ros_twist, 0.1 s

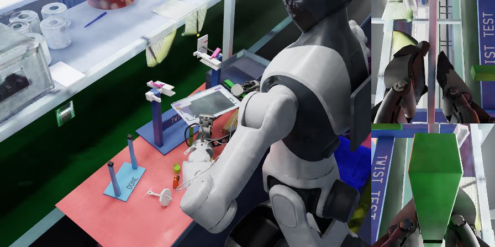R 309 -55 231, 43 90 2, -2 -1 100, 11. L 294 125 232, 56 -83 0, -1 -1 -100, 7. Camera -311 890 1140, 49 -52 -69, -73 -69 0

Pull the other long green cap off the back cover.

right_twist: {linear: {x: -0.003, y: -0.018, z: 0.000}, angular: {x: 0.00, y: 0.00, z: 0.00}}
right_gripper: {position: 0.000}
left_twist: {linear: {x: 0.002, y: 0.007, z: 0.003}, angular: {x: 0.00, y: 0.00, z: 0.00}}
left_gripper: {position: 0.000}
